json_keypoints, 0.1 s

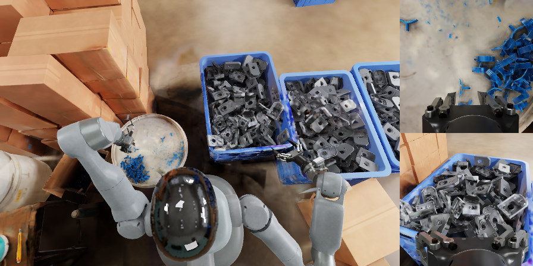R 302 -454 216, 76 33 -57, 39 -92 0, 97. L 365 375 54, 0 0 -100, -94 34 0, 40. Camera 50 -33 1153, 34 -1 -94, -5 -100 -1
{"right": {"points": [210.9, -492.8, 283.7, 278.9, -400.1, 216.0, 324.6, -507.4, 215.4]}, "left": {"points": [365.1, 374.2, 173.8, 336.9, 384.6, 53.8, 393.3, 364.4, 53.8]}}

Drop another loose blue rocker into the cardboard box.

{"left": {"points": [366.6, 373.6, 154.8, 338.8, 384.7, 34.8, 394.4, 363.6, 34.7]}}
